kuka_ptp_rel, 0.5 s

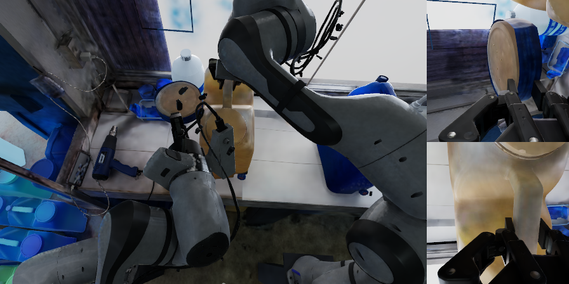R joints 18 11 18 -76 2 93 34, 511 -9 489, 6 15 -99, -2 99 15, 33. L joints 19 -81 -54 -142 -15 134 -134, 356 116 525, 88 31 -38, -36 -12 -93, 27. Camera 57 7 1034, 44 2 -90, 6 -100 1

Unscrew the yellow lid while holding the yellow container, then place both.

R: PTP_REL {A1 -2.66, A2 -4.79, A3 -2.52, A4 -5.22, A5 0.36, A6 -1.85, A7 -4.00}
R: GRIP(0.2)
L: PTP_REL {A1 -0.57, A2 0.14, A3 -1.19, A4 -1.69, A5 -0.22, A6 1.50, A7 -0.88}
L: GRIP(0.0)
